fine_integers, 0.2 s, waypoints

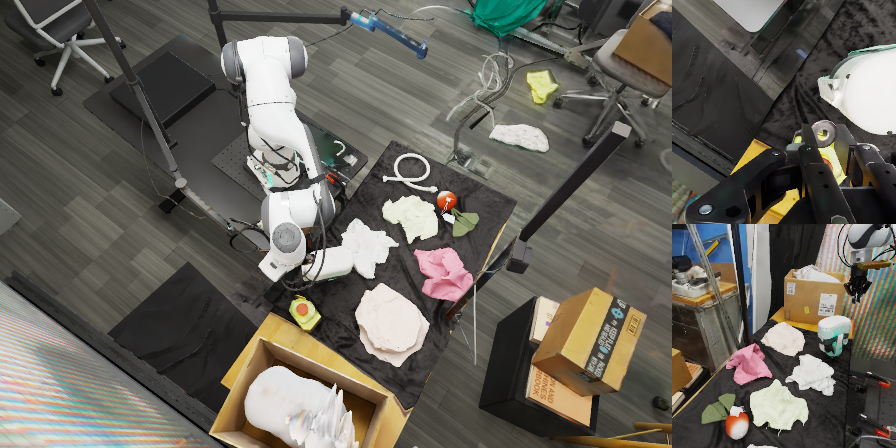R 372 -300 267, -18 11 -98, 73 68 -6, 21. Camera 800 -582 1508, -30 34 -89, 75 67 0
37154,-30044,26656,-11742,-26858,-446,2083

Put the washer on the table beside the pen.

38798,-34635,25613,-14973,-26038,50,1052
